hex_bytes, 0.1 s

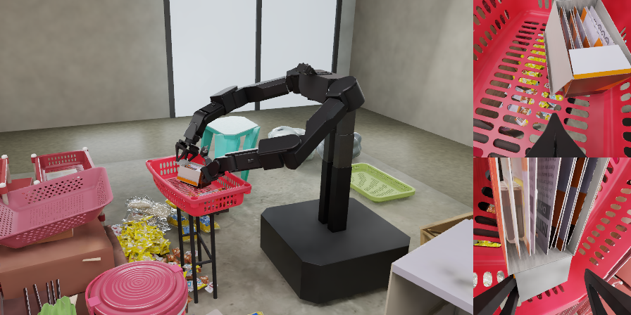R -261 710 1899, -41 85 -34, -41 -50 -76, 69. L -146 740 1739, -52 67 53, 72 0 70, 0. Camera 797, 0 34 94, 100 0 0

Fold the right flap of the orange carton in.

7F98467AA8098008004D9800800800800800800FFF
